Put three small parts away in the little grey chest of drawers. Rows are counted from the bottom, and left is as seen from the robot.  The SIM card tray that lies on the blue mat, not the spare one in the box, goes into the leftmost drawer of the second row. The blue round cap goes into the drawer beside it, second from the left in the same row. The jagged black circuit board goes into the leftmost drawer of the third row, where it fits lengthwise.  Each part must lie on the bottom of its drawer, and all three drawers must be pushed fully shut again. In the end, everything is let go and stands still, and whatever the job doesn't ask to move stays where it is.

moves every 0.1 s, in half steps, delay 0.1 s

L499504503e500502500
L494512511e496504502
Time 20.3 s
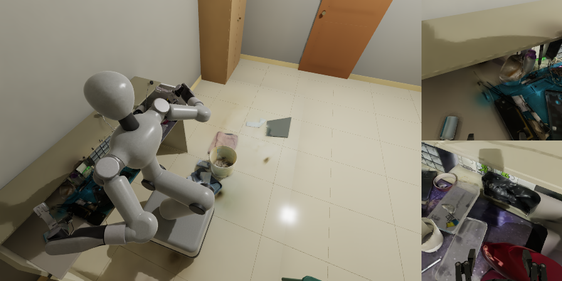C549 R389774570420558489486499599070e481727508 L303772344442560555569500572069e419734319

L486524523503498501500e495510504
L479534537503496503500e492516506
L475544550503496503500e489520509
L475550565504496505500e487524510
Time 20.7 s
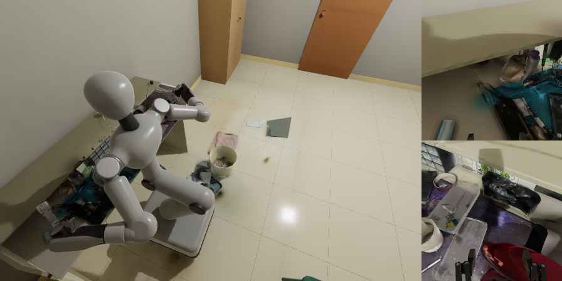C549 R389774570420558489486499599070e481727508 L299779350440559554567501574069e417736320

L475554580506496504500e484526513
L477556594506496504500e480530515
L478554607507498506500e478532516
L486550619507498506500e477532516
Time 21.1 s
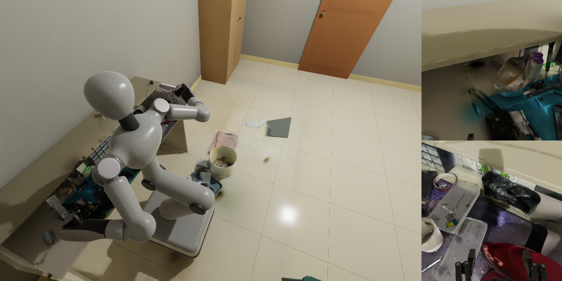C549 R389774570420558489486499599070e481727508 L294790367435555553564501577069e414742323

L491544628507498506500e475532517
L499534635509498507500e473532518
L507524638509498507500e474530520
L518516640508498508500e472530521
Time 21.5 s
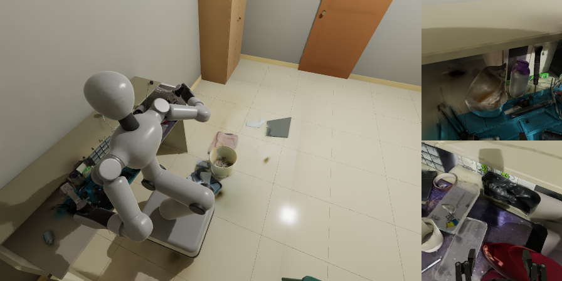C549 R389774570420558489486499599070e481727508 L293798392431549553561501579069e409747326

L526506639508500508500e472528521
L536498635508502508500e469526520
L540490624508500508500e471524519
L545484616508500508500e471522519
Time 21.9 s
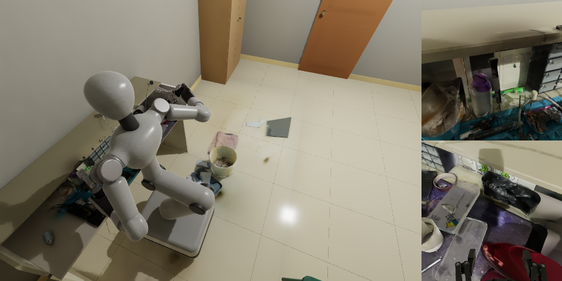C549 R389774570420558489486499599070e481727508 L299798418427543554560501580069e404753330

L548480603508502508500e473520518
L549478590505502507500e477518516
L547480574504500505500e478514516
L543480560506500504500e481512512
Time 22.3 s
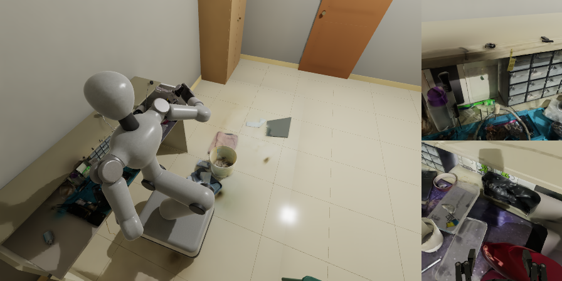C549 R389774570420558489486499599070e481727508 L308794435425538554559501581069e399756333

L536482548504502505500e484508509
L527486534e488506507
L515490520503500501500e493504505
L506496508e497502503
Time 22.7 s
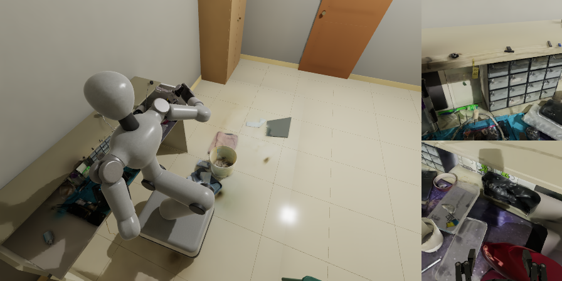C549 R389774570420558489486499599070e481727508 L314792442425535555559500581069e397757335

L502498504
hold
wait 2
L494498507501498502500e491504504
L481494521505494502500e471514519
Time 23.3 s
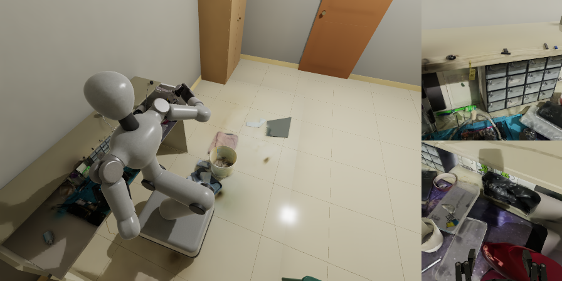C549 R389774570420558489486499599070e481727508 L314792443424535555559500581069e395758336

L466490543512488503500e447526538
L453484557513484505500e423532554
L449482563511484506500e407528563
L446476562509484507500e402520566
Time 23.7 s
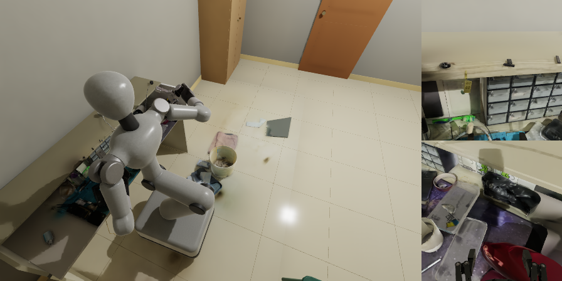C549 R389774570420558489486499599070e481727508 L306790452417529548549494587069e383763345

L451478553505484507500e407510563
L459480541503488507500e422502553
L472486527502494506500e451498532
L488492512e479498513
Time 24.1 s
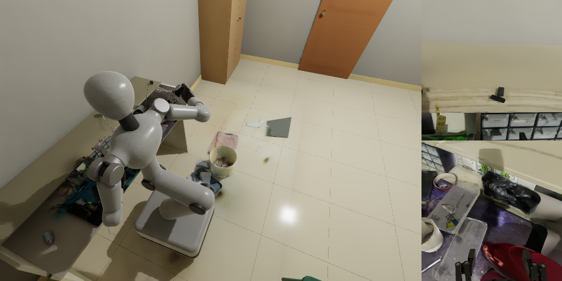C549 R389774570420558489486499599070e481727508 L298787459412525541541493591069e369765354

L497496503
hold
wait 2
L496500502500500500492
L493500503500500500492
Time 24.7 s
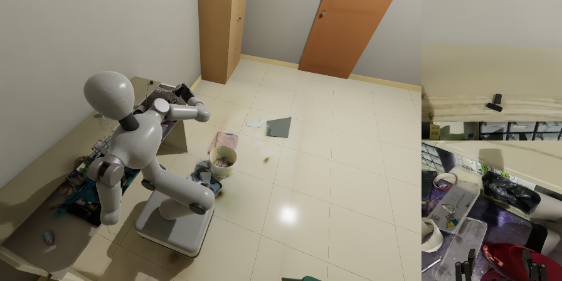C549 R389774570420558489486499599070e481727508 L297787460412524541541493591067e367764355

L489500505500500500484
L489500505500500500484
L490500502500500500484
L490500502500500500490
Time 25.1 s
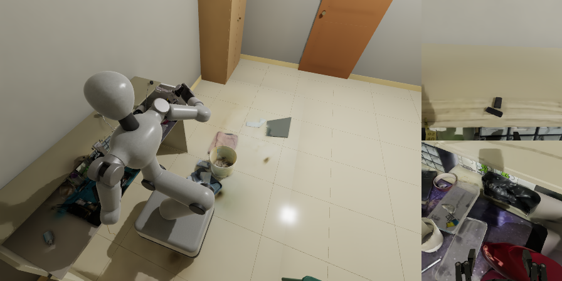C549 R389774570420558489486499599070e481727508 L296787461412524541541493591049e366764356

L490500502500500500495
L489498505
L489498505
L491498504
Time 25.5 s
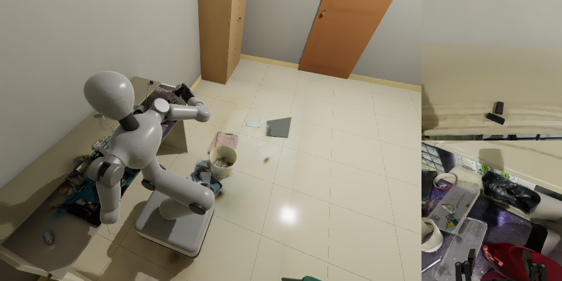C549 R389774570420558489486499599070e481727508 L294787461412524541541493591042e365764357

L490500502
L490500502
L490500502
L494500502498500501492
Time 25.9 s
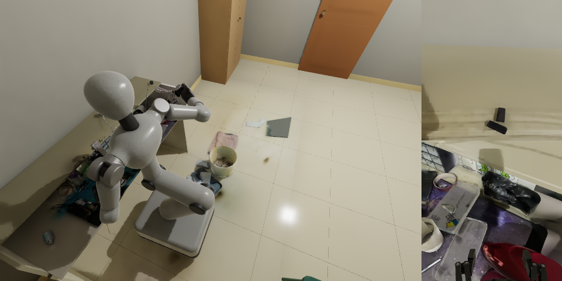C549 R389774570420558489486499599070e481727508 L292787462412524541541493591042e365764357

L496500502498500501492
L498498501500500500484
L498498501500500500485
L498500501500500500489
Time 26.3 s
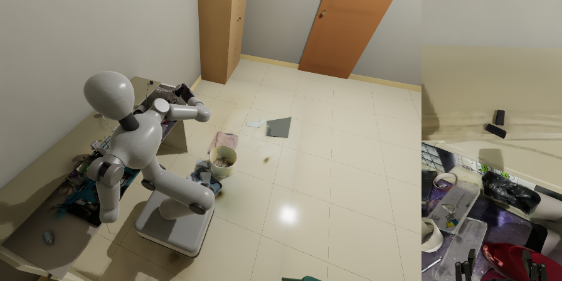C549 R389774570420558489486499599070e481727508 L292787462412525541541494591031e364764358

L498500501500500500490
L498498501500500500492
L499498498
L499498498
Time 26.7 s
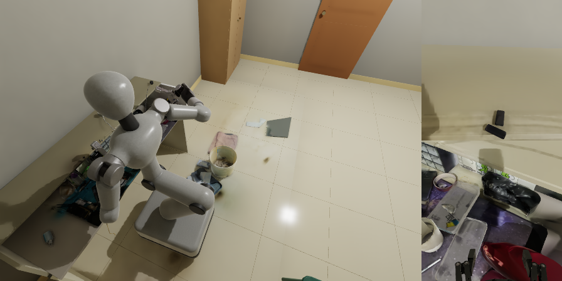C549 R389774570420558489486499599070e481727508 L292787462412525541541494591031e364764358

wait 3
L511500495
L520500491
L527498491
L528500490
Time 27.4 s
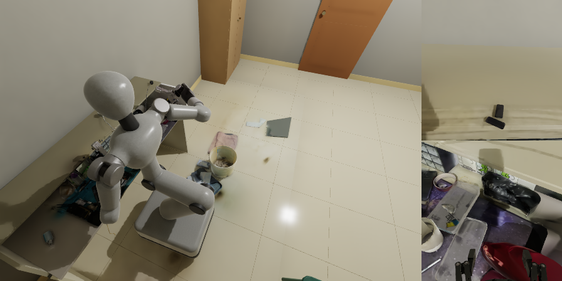C549 R389774570420558489486499599070e481727508 L294787461412525541541494591031e365764357

L528500490
L528500490
L528500490
L530500489
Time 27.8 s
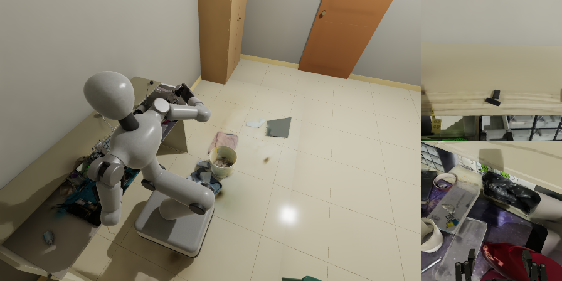C549 R389774570420558489486499599070e481727508 L300787459412525541541494591031e368764354

L530498489
L528498490
L528500490
L528500490
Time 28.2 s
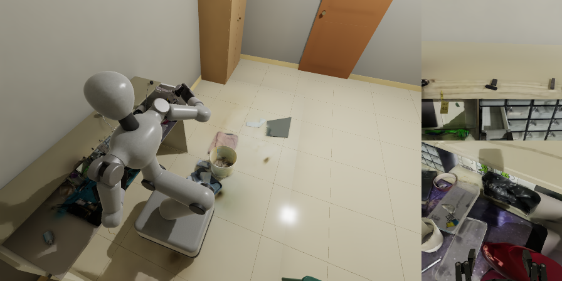C549 R389774570420558489486499599070e481727508 L305787457412525541541494591031e370764352

L517500493501500502514
L507500497500500500510e514502498
L502500499500500500507e513502501
L504502500
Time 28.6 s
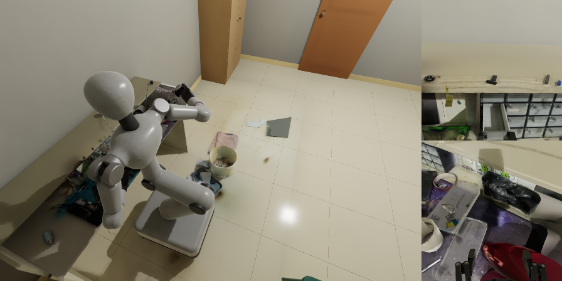C549 R389774570420558489486499599070e481727508 L307786456412524541541494591040e372764351

L503502501
hold
L510492498500500500492
L516484496500500500492
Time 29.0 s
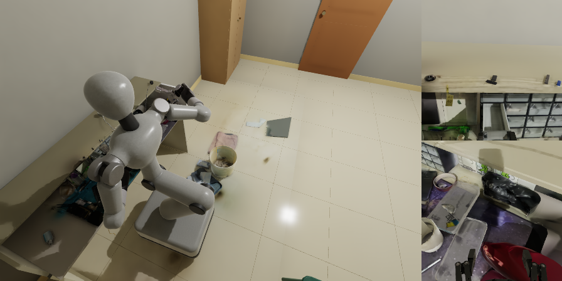C549 R389774570420558489486499599070e481727508 L308786456412524541540493591038e373764350

L519478494500500500484
L515484494500500500487
L507490491500500500492
L499492483e519498483
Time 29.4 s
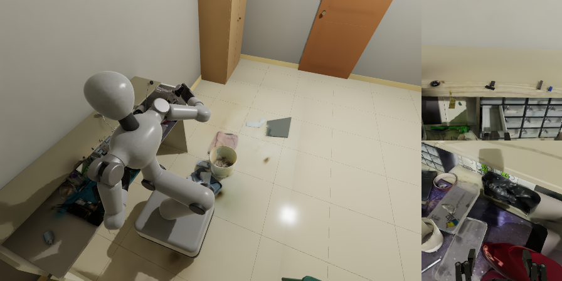C549 R389774570420558489486499599070e481727508 L311782455412524541540493591021e375764349

L496492480e521496482
L497496482
L496496484
L496496486
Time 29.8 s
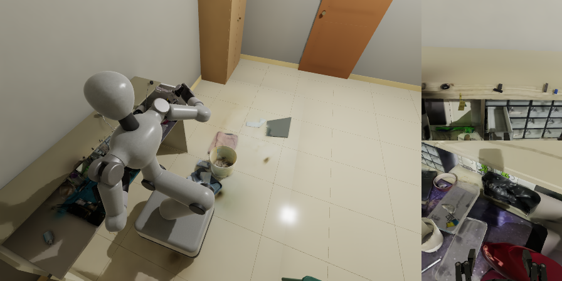C549 R389774570420558489486499599070e481727508 L310781451412524541540493591021e377764346

L496496486
L497496488
L498498490
L499498492
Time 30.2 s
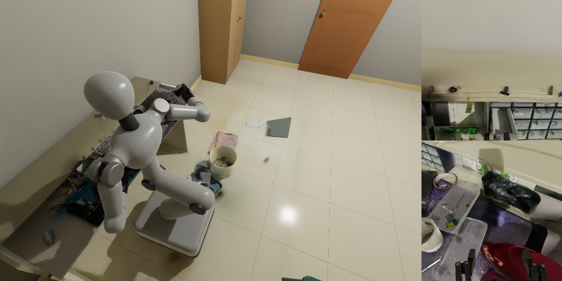C549 R389774570420558489486499599070e481727508 L309780449412524541540493591021e376763344

L498498490e513498490
L498498490e513498490
L498498490
L499496492
